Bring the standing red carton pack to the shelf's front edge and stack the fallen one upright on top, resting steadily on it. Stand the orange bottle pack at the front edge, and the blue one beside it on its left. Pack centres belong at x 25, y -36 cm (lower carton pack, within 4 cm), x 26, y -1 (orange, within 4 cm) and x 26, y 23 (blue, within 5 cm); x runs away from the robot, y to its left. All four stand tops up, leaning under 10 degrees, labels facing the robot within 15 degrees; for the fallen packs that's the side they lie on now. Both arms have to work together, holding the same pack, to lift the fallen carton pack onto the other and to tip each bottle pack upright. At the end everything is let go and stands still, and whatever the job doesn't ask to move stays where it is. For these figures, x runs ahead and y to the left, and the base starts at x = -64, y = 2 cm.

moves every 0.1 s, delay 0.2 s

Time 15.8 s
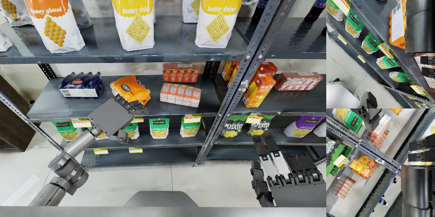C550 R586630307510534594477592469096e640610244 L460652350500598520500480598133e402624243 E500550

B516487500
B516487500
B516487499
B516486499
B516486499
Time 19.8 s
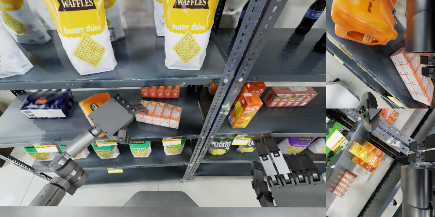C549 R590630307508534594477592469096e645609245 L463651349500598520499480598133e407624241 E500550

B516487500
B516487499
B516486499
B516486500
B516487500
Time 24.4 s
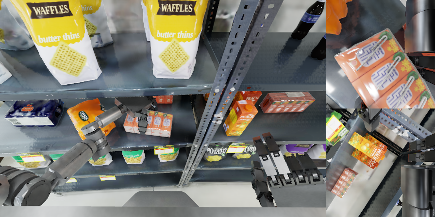C550 R590630305509534594477592469096e644610243 L477663369490599491495508600072e419609271 E500550

hold
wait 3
L500497498500502500490
L500493496500504500490
L498496490500511500490
L498498486500516500490
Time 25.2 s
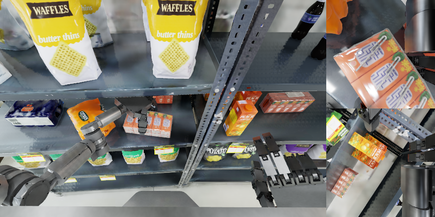C550 R590630305509534594477592469096e644610243 L477663368490599490497509600071e417609271 E500550

L497500487500515501490
L497500488500514500490
L498503492500509500490
L500507494500505500490
L501504495499503499490
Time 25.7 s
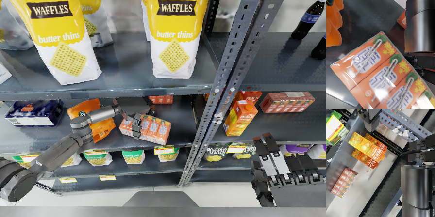C550 R590630305509534594477592469096e644610243 L474662363485599496521507598071e408608276 E500550

L500500495
L499501494499500499514
L499501493
L500501493
L500501493499501500493
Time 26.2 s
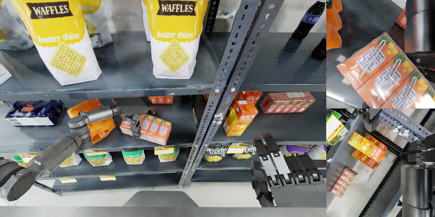C550 R590630305509534594477592469096e644610243 L473662362486599497523506597083e406608276 E500550

L499501492499501500505
L499500493499500499506
L499501492499500499514
L500501492499500500510
L500501492499501500516
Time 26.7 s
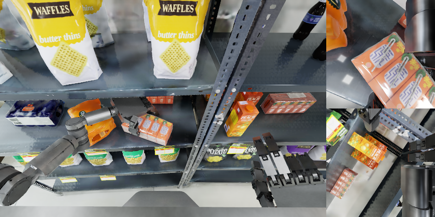C550 R590630305509534594477592469096e644610243 L471662360486599497523506597098e404610274 E500550

L499501493499501499512
L499501492499500499517
L499501493500500500512
L500501495
L501501497
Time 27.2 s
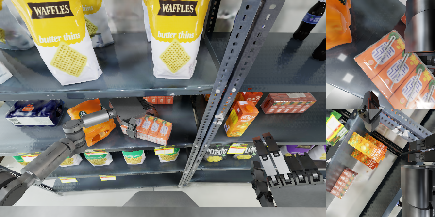C550 R590630305509534594477592469096e644610243 L471662356487599496524507597128e401612272 E500550

L501501498
L502501498
L502501499
L502501499
L502500498
L502500498
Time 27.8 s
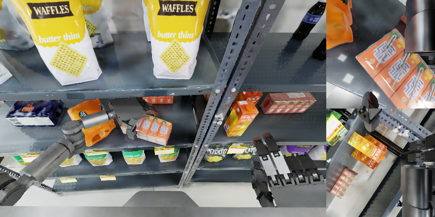C550 R590630305509534594477592469096e644610243 L470662356486599496524507597131e400613271 E500550

hold
L501501499
L501501499
L502501498
L502501498
hold
L507501497501499502500
L513501496502497504500
L519501494504495506500
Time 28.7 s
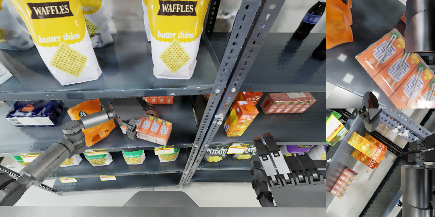C550 R590630305509534594477592469096e644610243 L471662356486599497523507597131e400613270 E500550

L522501493505494508500
L523502492505494508500
L521501493505495507500
L516501495504497505500
L511501497503498504500
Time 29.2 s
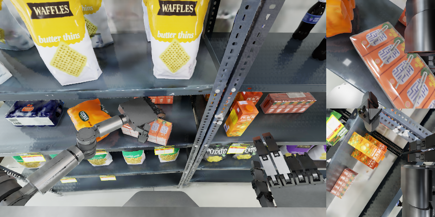C550 R590630305509534594477592469096e644610243 L480662353474597501512502599131e404615267 E500550

L508500498502498503500
L506500499502499503500
L507501498502498502500
L508501498502497502500
L511501496502497503500
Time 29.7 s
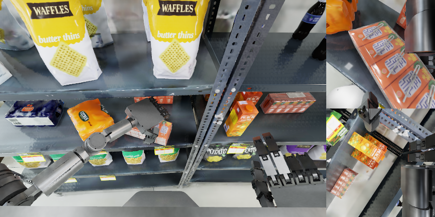C550 R590630305509534594477592469096e644610243 L485662352467594505508497600131e409614265 E500550

L513501496502496504500
L516502495503495505500
L518502494504495505500
L518501494504495505500
L516501495503496505500
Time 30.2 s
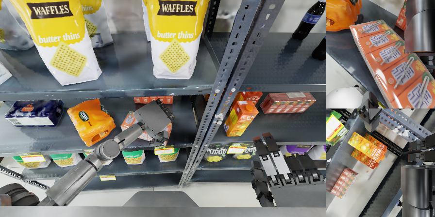C550 R590630305509534594477592469096e644610243 L491663350459591508501492600131e423614257 E500550

L513501496502497504500
L509501497502497503500
L505501498
L503501499
L501500500500500500460
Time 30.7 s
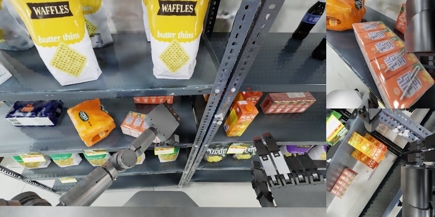C550 R590630305509533594477592469096e644610243 L497663348451587510495487599131e434610254 E500550

L500500500500501500460
L500501500499501499460
L501501500500500500460
L500500500500500500462
L501501499499500499473
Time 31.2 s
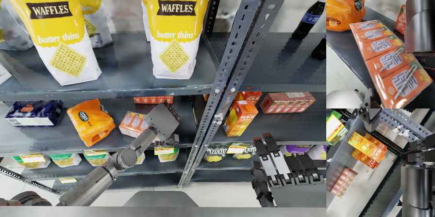C550 R590630305509533594477592469096e644610243 L497663349451586510495486599084e434610254 E500550

L501501499499500499478
L501502498500500500478
L501502498500500500479
L501502499
L501502499
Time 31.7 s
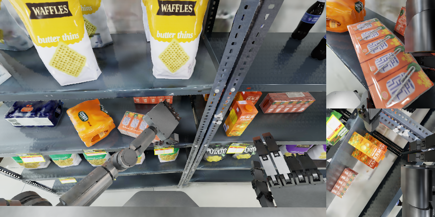C550 R590630305509533594477592469096e644610243 L496662350450586510495485599073e434610254 E500550

L501501498
L501501498
L501502499
L501502499
L501501499
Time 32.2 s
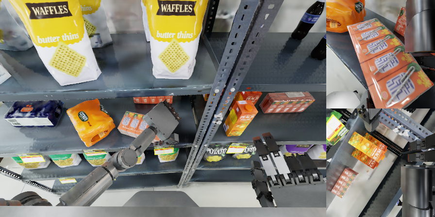C550 R590630305509533594477592469096e644610243 L496662350450586511495485599073e434610254 E500550

L501501498
L501502498
L501502499
L501501499
L501501498
